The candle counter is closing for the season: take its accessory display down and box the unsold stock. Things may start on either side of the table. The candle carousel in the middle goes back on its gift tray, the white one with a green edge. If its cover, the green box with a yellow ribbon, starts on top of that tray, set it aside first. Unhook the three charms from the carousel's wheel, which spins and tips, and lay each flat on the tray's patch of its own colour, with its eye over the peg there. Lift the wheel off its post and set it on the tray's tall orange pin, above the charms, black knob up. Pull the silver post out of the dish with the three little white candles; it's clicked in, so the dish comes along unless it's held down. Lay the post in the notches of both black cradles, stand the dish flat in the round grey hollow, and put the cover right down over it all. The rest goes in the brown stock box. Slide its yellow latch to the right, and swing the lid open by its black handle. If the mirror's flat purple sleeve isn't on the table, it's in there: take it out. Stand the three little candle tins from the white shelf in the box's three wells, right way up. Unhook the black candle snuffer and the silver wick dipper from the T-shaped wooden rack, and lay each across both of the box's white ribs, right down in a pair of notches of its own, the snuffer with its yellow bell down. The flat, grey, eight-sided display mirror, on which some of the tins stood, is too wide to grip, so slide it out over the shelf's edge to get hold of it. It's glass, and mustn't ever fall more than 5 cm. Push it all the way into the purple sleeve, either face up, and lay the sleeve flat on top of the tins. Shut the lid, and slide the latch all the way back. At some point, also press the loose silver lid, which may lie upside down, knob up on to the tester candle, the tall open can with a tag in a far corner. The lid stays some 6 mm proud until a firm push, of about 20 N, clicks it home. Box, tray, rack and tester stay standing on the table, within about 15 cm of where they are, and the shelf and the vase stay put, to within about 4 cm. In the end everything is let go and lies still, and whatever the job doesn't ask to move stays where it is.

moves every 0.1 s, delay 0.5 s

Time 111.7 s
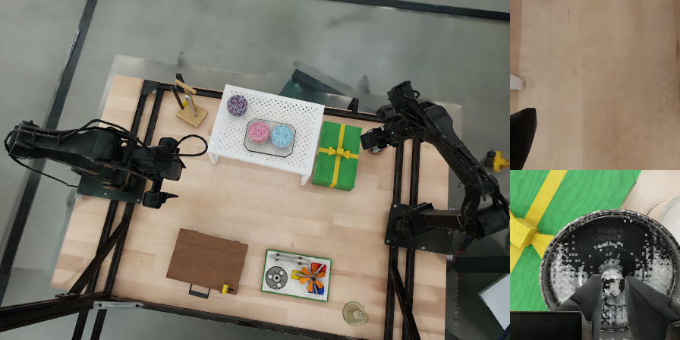C574 R600748347486598511595511529011 L453734308547588493483501401080

R510505505497502497490
R507504504497502497490
R506503503498502498490
R505503503499501498490
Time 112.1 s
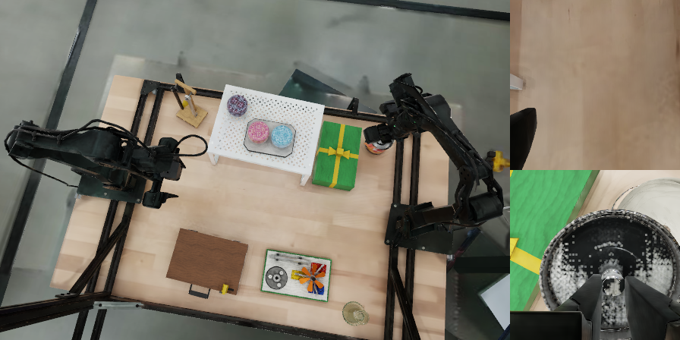C574 R605751350493600505597506525011 L453734308547588493483501401080

R504502503
R504502503499501498490
R504502503498501498490
R504502502
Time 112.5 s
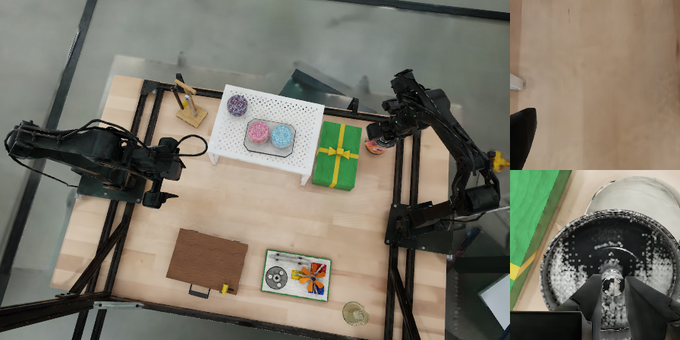C574 R608753351497600502597502522011 L453734308547588493483501401080

R502501501
hold
hold
hold
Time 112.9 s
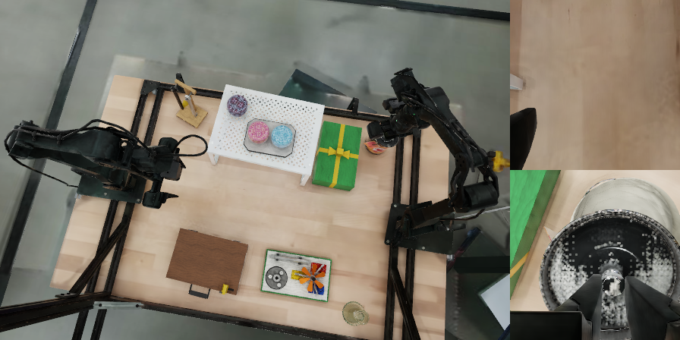C574 R610754353499600500598501521011 L453734308547588493483501401080

R501509509
R502519516
R501519512
R500513504
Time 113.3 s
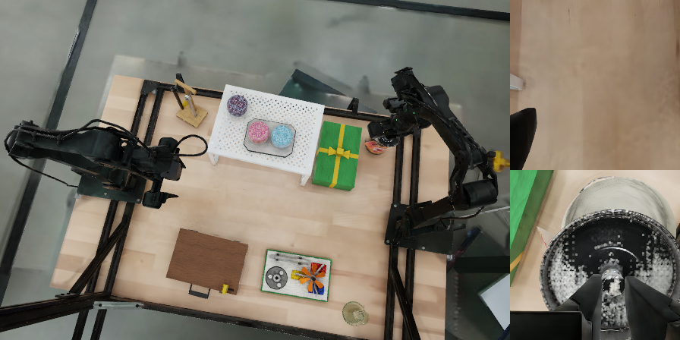C574 R610754353500600500598501521011 L453734308547588493483501401080

R500509501
R500507500
R500507499
R500508499
R500506500
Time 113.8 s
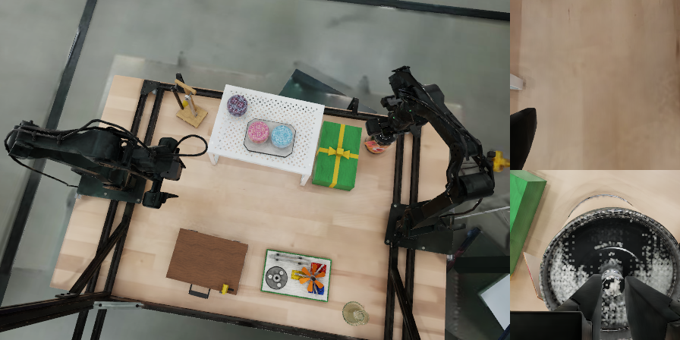C574 R611760357500600500598500521011 L453734308547588493483501401080

R500503499
R500500499499500500515
R500497499499500500515
R499498499500500500514
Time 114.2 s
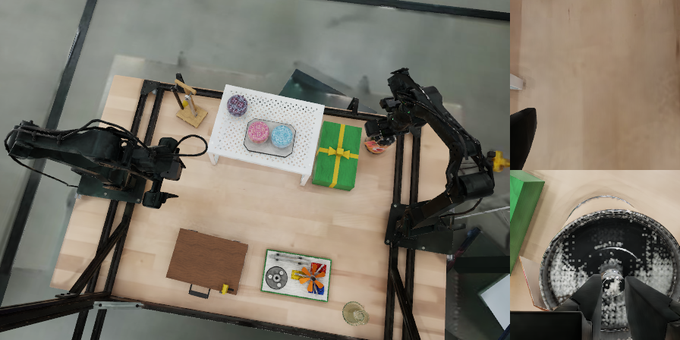C574 R611763357500600500598500521011 L453734308547588493483501401080

hold
hold
hold
hold
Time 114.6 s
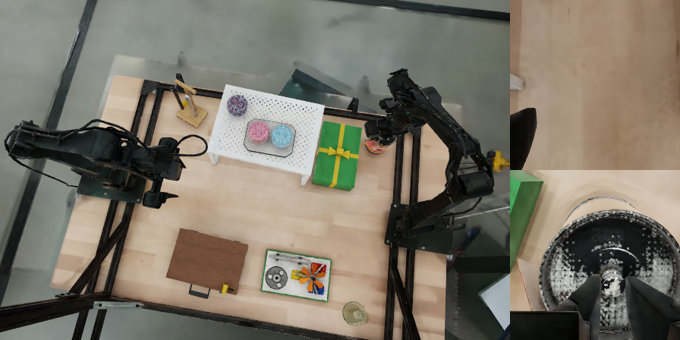C574 R611763357500600500598500520023 L453734308547588493483501401080

hold
R501482500
R500465499
R500473499
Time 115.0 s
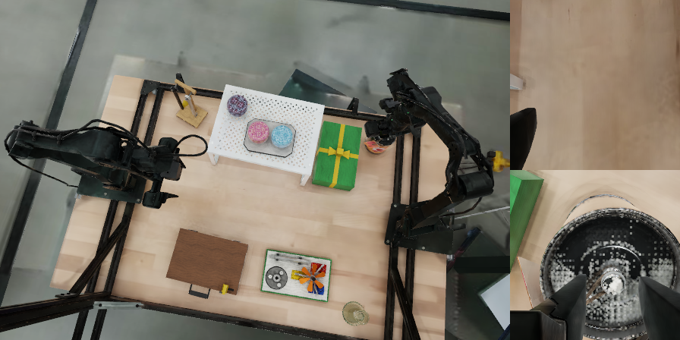C574 R611762357500600500598500521026 L453734308547588493483501401080

R500492500
hold
hold
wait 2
R491500497501493501516
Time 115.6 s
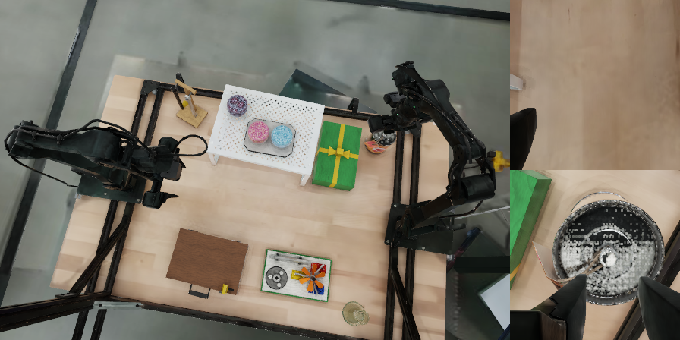C574 R611753357500600500598500521026 L453734308547588493483501401080

R483498494502486502516
R479498493503481502510
R479498493503481502500
R479499493503481503500
R479499493503482503500
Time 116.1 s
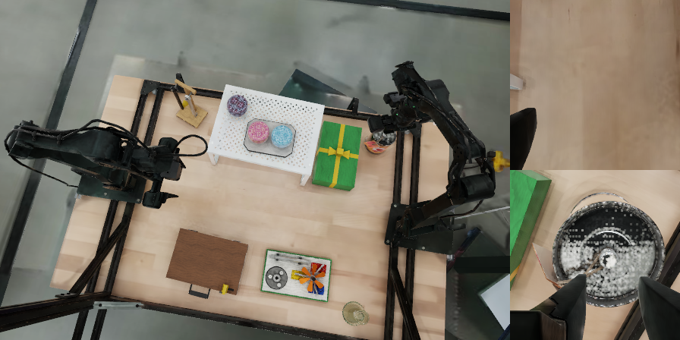C574 R610754357500600500598500522029 L453734308547588493483501401080

R480500493503482503500
R479501493503482502500
R479502493503481502500
R479503493503481502500
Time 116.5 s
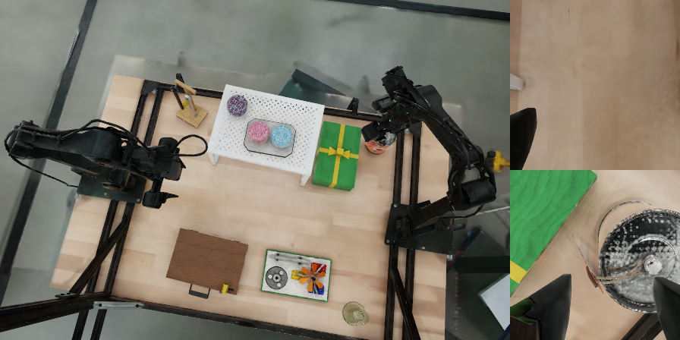C574 R601753353495600504588503548041 L453734308547588493483501401080

R479504493503482503500
R479504493503482503500
R479505493503482503500
R479505493503481502500
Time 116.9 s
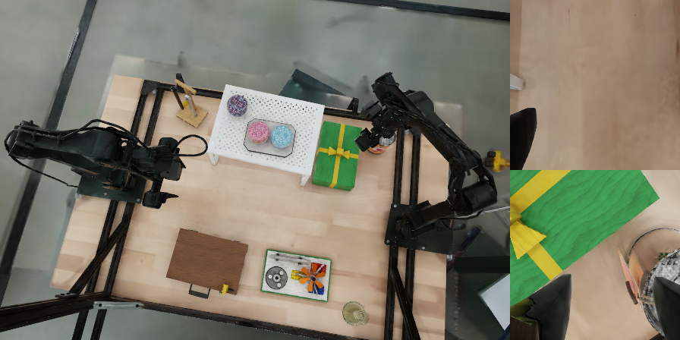C574 R593753351490599505573504568041 L453734308547588493483501401080

R481506493503483502500
R484506495503486502500
R487505495502489502500
R493502497501493501500
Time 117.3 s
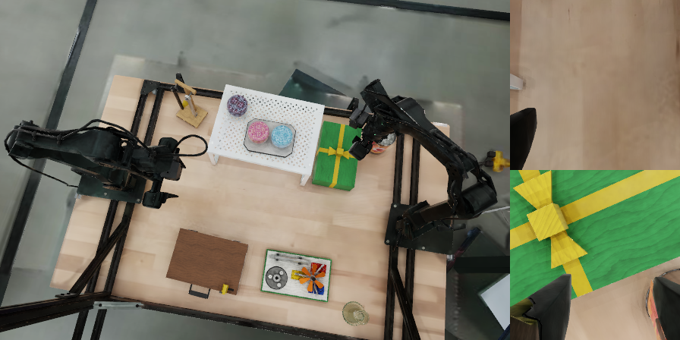C574 R585755348484599506553504585041 L453734308547588493483501401080

R494502498501494500500
R493503498501494500500
R493503497501494501500
R495502498501495501500
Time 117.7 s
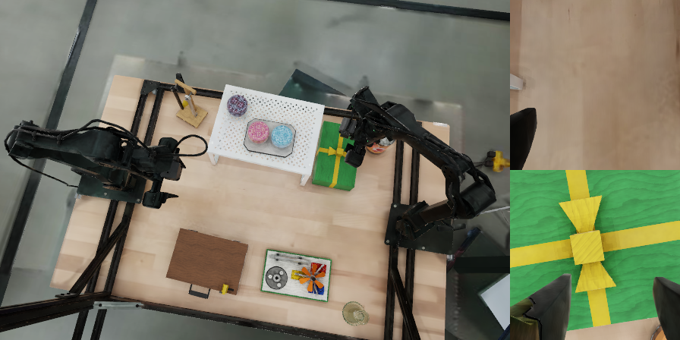C574 R578757345479598506535502594041 L453734308547588493483501401080

R496502499500496501500
R495502499500496501500
R495502499501496500500
R496501498501496500500
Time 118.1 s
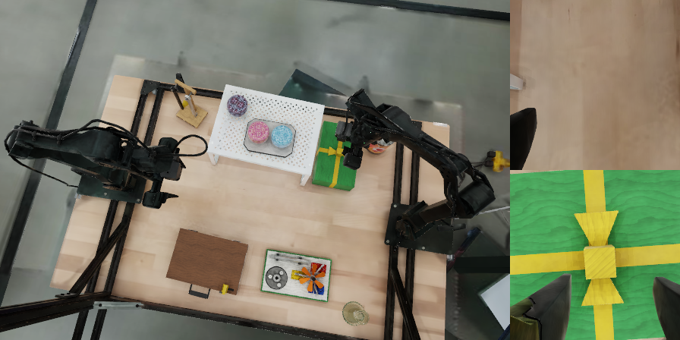C574 R576758344478597505527501596041 L453734308547588493483501401080

R498500499
hold
hold
hold
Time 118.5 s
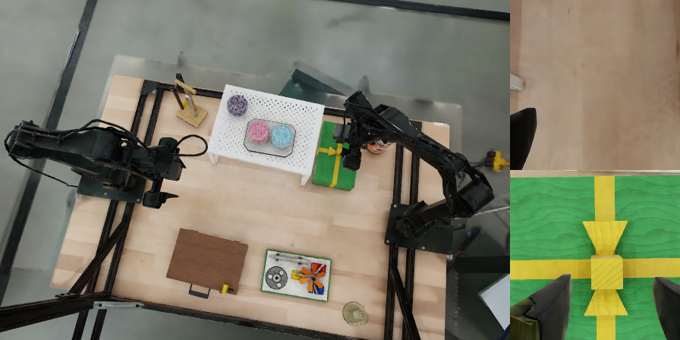C574 R574759344477597505522501597041 L453734308547588493483501401080

R500507500
R501514501
R501511500
R501508501
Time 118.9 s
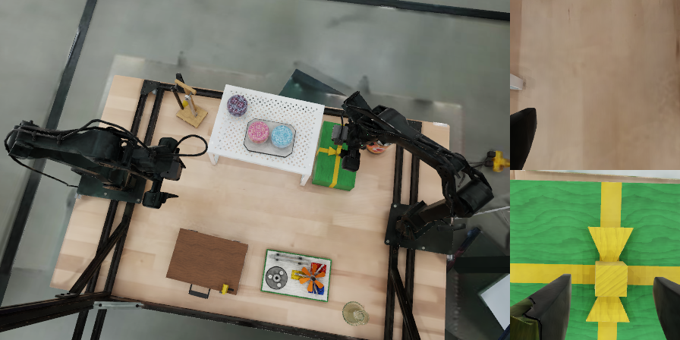C574 R573759344477597504520500598041 L453734308547588493483501401080

R500509500
R500511500
R500506500
R501505500
R501505500
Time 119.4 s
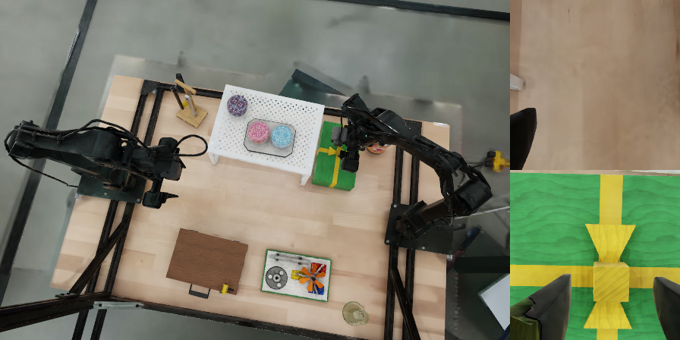C574 R574763344477597504520500598041 L453734308547588493483501401080

R500506500
R500506500
R501506500
R501505500
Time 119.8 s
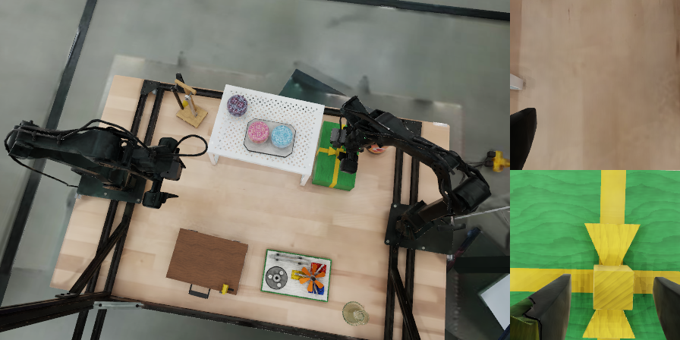C574 R574766344477597504520500598041 L453734308547588493483501401080

R500503500
hold
hold
hold
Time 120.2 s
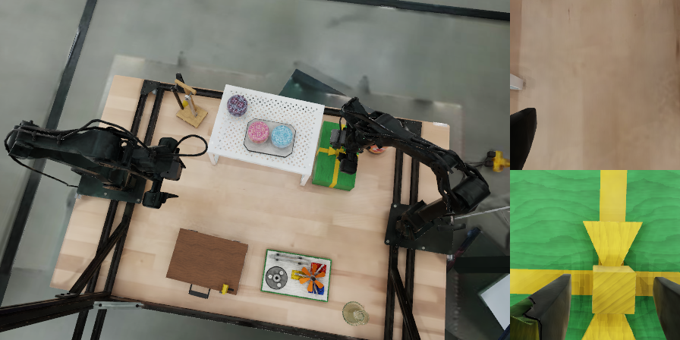C574 R574768344477597504520500598041 L453734308547588493483501401080

hold
R500500500500500500469
R500500500500500500469
R500500500500500500480
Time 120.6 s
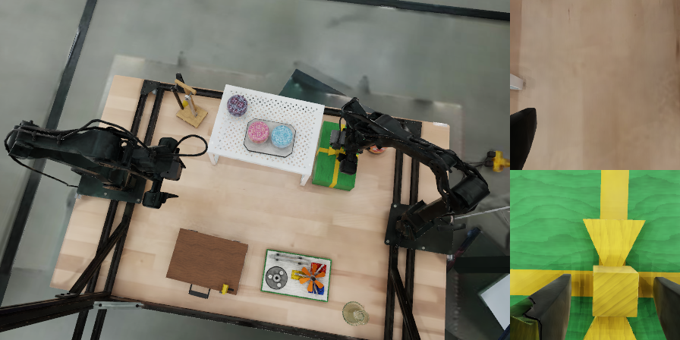C574 R574769344477597504520500598041 L453734308547588493483501401080

R500500500500500500491
R501500500500500500491
R500500500500500500491
R500481499
R501461499
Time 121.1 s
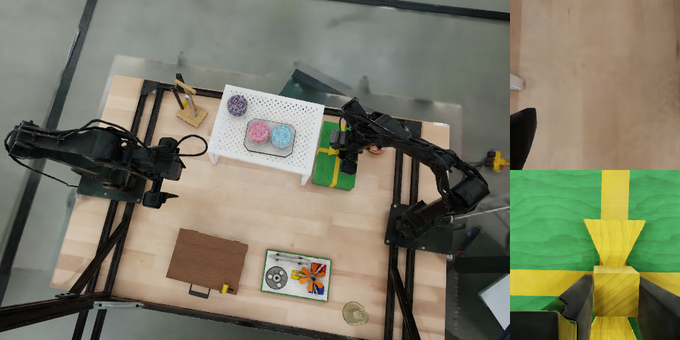C574 R574769344477597504520500598020 L453734308547588493483501401080

R502451493501498500490
R504453487500496500490
R506469477500491500490
R509484469500487500490
R508493468500486500490
R507495468500486500490
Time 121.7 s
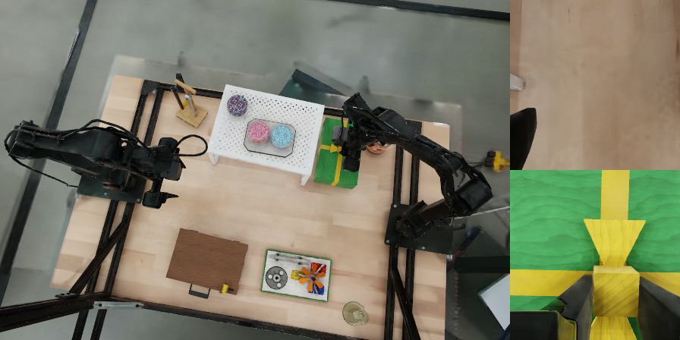C574 R574760343477597504520501598020 L453734308547588493483501401080

R507496465500485500490
R507497468500487499490
R504497468500487500490
R502497466501485500490
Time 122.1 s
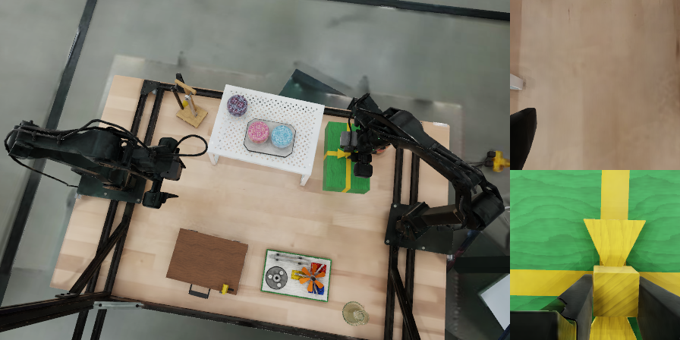C574 R577748333476597500504501600020 L453734308547588493483501401080

R501499470500487500490
R498499471500487500490
R496499468500485500490
R496499471500487500490
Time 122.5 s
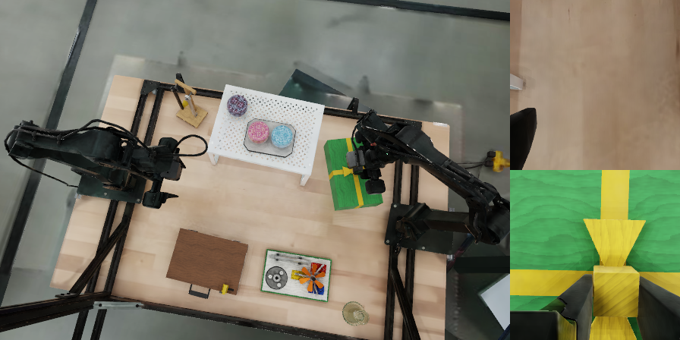C574 R580747320477597496486501599020 L453734308547588493483501401080

R495499472500487500490
R492499468500486500490
R493499472500487500490
R491501473500487500490
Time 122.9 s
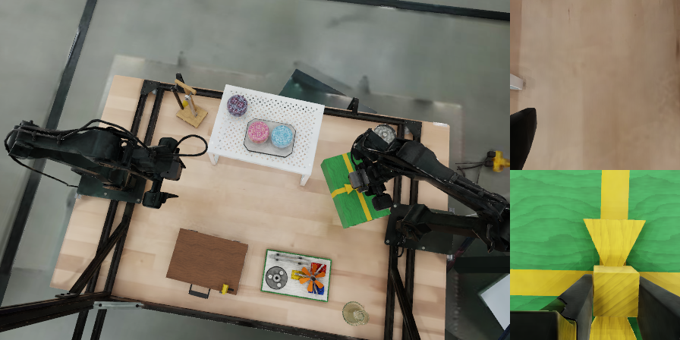C574 R579746307478597491465500594020 L453734308547588493483501401080

R488501470500486500490
R489501472500487500490
R487500474500488500490
R484501471500486500490
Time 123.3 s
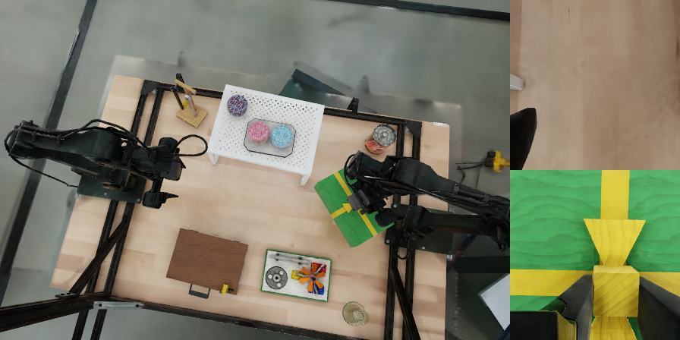C574 R577746295480597487448501586020 L453734308547588493483501401080

R485501473500487500490
R484502474500487500490
R480501473500486500490
R480501474500487501490
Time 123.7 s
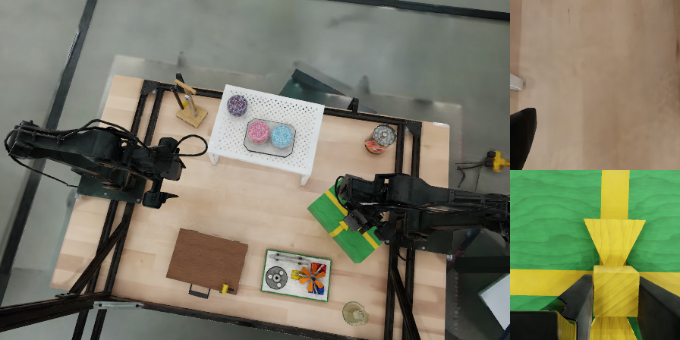C574 R573746284483597484433500575020 L453734308547588493483501401080

R479502476500488501490
R477503475500487500490
R475502474500486500490
R474503475500487500490
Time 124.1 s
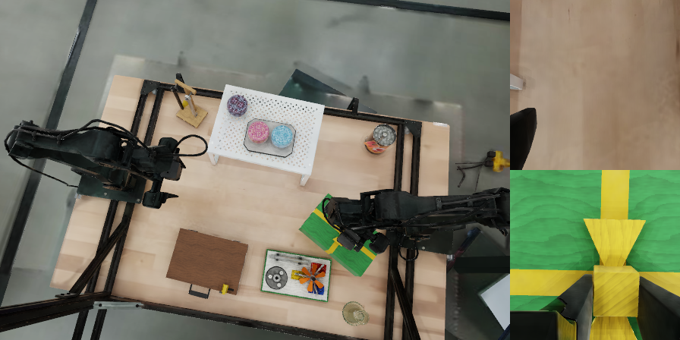C574 R566747273487597481420501560020 L453734308547588493483501401080

R472503476500487501490
R473504478500488500490
R481502485500491500490
R485502488500493500490
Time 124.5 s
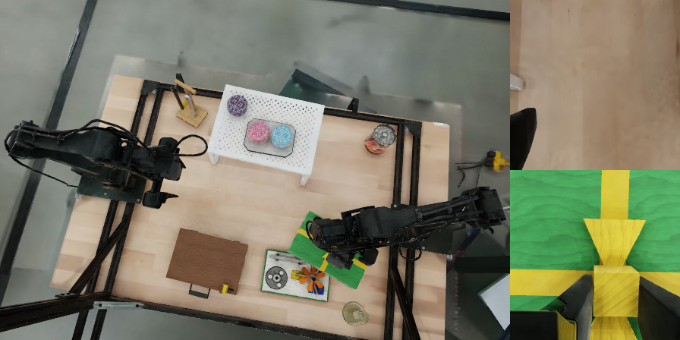C574 R559748264489597479412500547020 L453734308547588493483501401080

R486502488500494500490
R486502488500494501490
R489501490500495501490
R491500493500496500490
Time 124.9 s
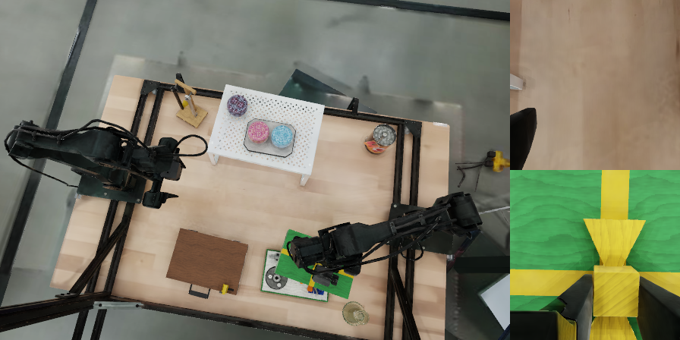C574 R548750254493597477405501530020 L453734308547588493483501401080

R492500494500497500490
R494501496500497500490
R496500497
R496500497500498500490
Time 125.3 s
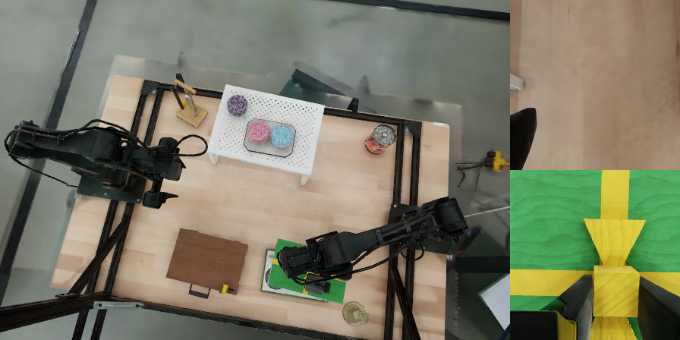C574 R544751250495597477403500523020 L453734308547588493483501401080

R496501497
R496501496500498500490
R496501497
R498500498
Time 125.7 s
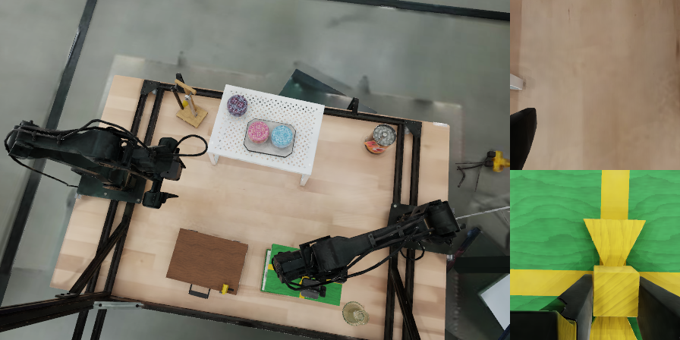C574 R541751248496597477402500519020 L453734308547588493483501401080

hold
hold
hold
R499509500
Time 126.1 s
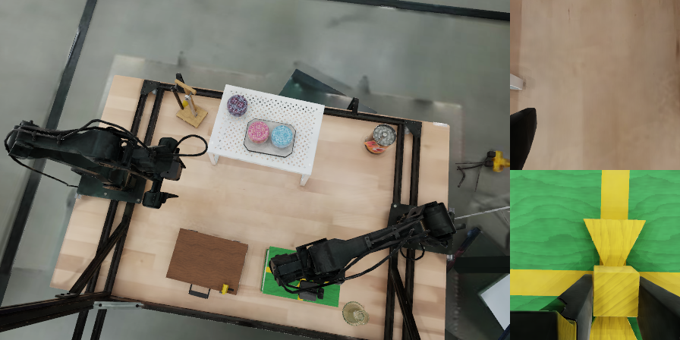C574 R539751246496597477401500516020 L453734308547588493483501401080

R498519501
R498524501
R498522500
R499518500
R500512500
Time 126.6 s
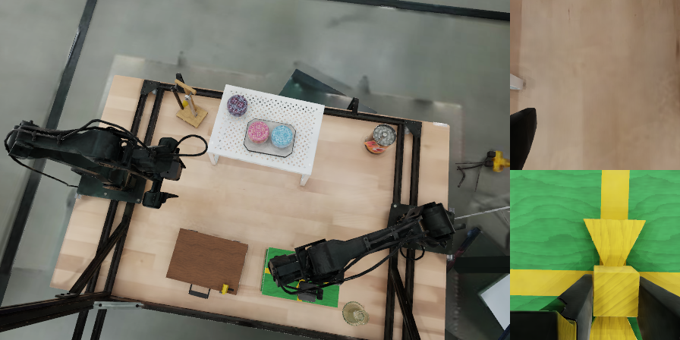C574 R539752246496597477401500516020 L453734308547588493483501401080

R500509500
R500509500
R500510500
R500507501
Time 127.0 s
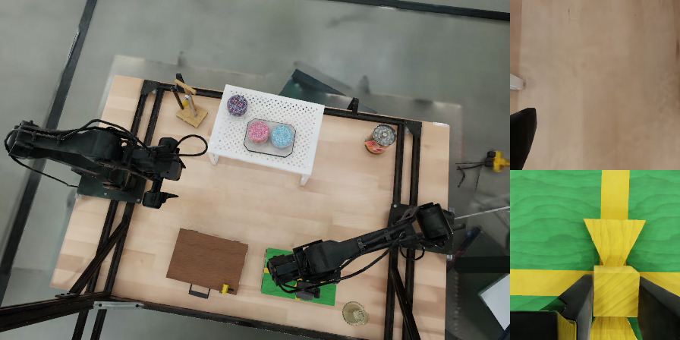C574 R539761246496597477401500516020 L453734308547588493483501401080

R500506500
R501506500
R500506500
R500506500
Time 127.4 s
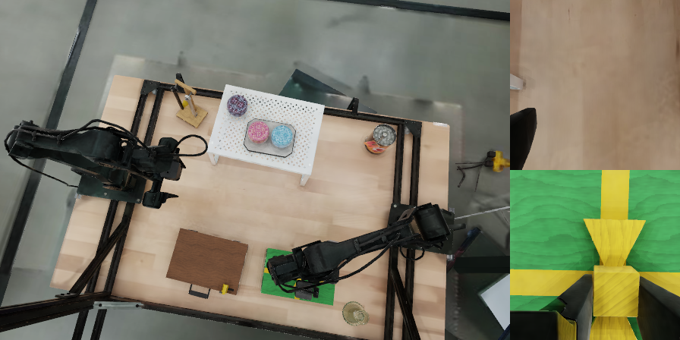C574 R538764246496597477401500516020 L453734308547588493483501401080

R500505500
R500503500500500500515
R500501500500500500515
R500501501500500500512
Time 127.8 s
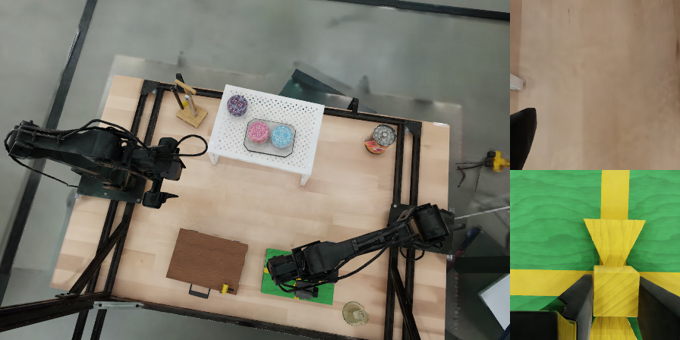C574 R539766246496597477401500516020 L453734308547588493483501401080

hold
hold
hold
hold
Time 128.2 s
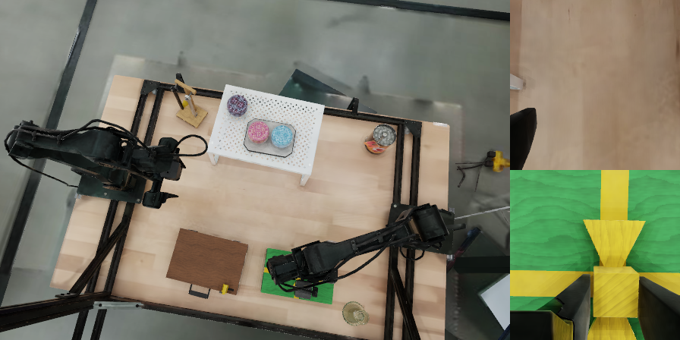C574 R538767246496597477401500516027 L453734308547588493483501401080

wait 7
R502488501500502500500 L504501485500500501460
R503477503500503500500 L509502471500501501460
R503471505499504501500 L511502465500500502460
R506478509499508502500 L511503466500500502463
R508483512498512502500 L511505465500501502475
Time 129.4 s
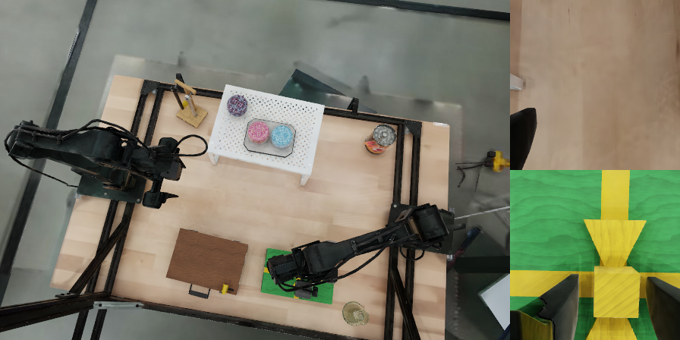C574 R539767246496597476401500516034 L453734308547588493483501401080

R511488514498514501500 L511505466500500502489
R510488514499514501500 L511506466500500503500
R510488514499513502500 L511507466
R509488514499513502500 L511508466500500502500
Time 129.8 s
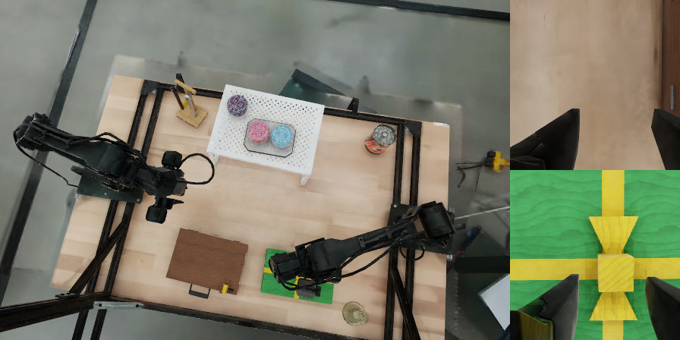C574 R540758248493597476402499522034 L456735296544589493482501402022

R510489513498513502500 L511509466500500502500
R510490513498514502500 L511510466500501503500
R510489513498513502500 L511511467
R510489514499513502500 L510512467501500502500
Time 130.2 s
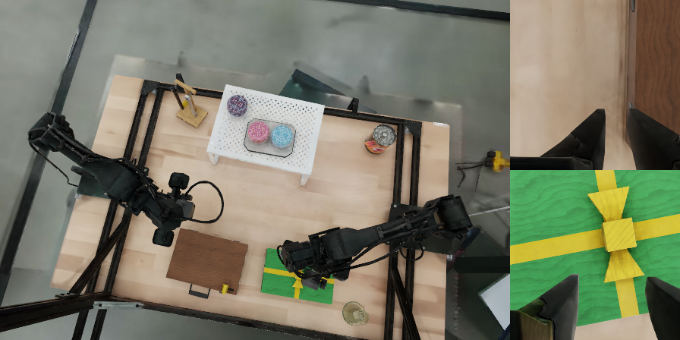C574 R543754253488596476408498538034 L461738284541591493481501402011

R510491515499514501500 L511512467501500502500
R510492514499513501500 L511512467500500503500
R510492513498513502500 L510514468
R511491514498513502500 L510514468500501502500
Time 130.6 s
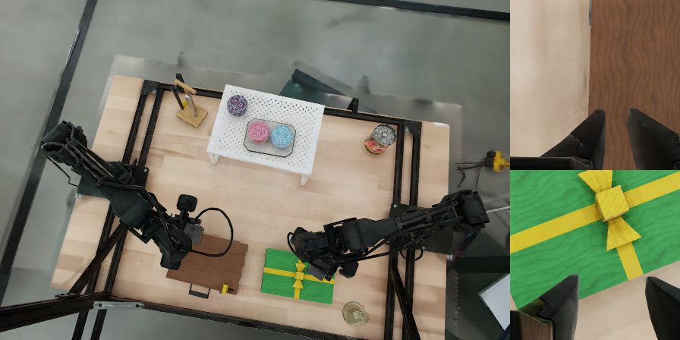C574 R547749258481595477416496554034 L465742270538592493480501402011

R511492513498514501500 L511515467500501502500
R510492514498514502500 L511515468500501502500
R510493513499513502500 L510516468500500502500
R510493514499513501500 L510516469501500502500
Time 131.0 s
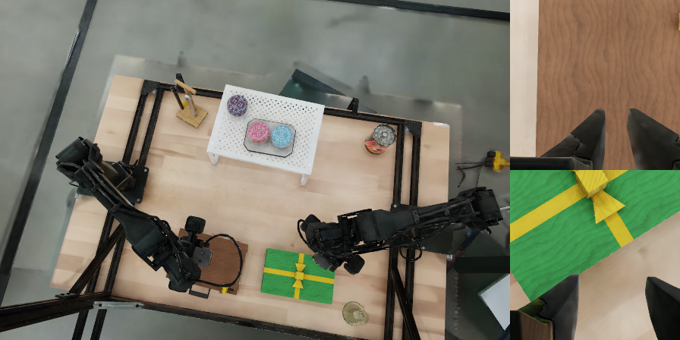C574 R551745263475594479428496569034 L469747257535593494480501402011

R512491516498516502500 L506510481
R515491519498519502500 L502503495
R515491521498520503500
R515492521498520503500
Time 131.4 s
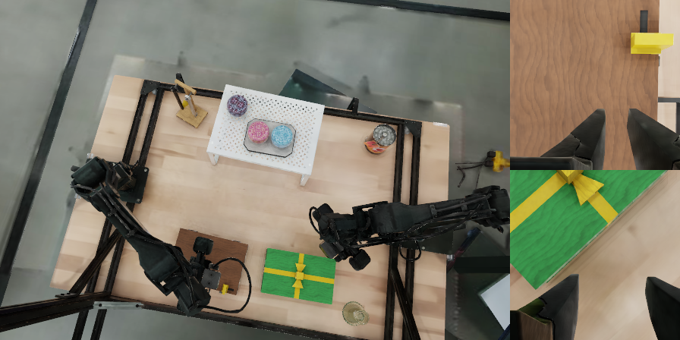C574 R554742269468593482442496581034 L474754244533594494478501402011

R515493521497520503500
R515494520497520502500
R510497512499512501500
R508497511499510501500
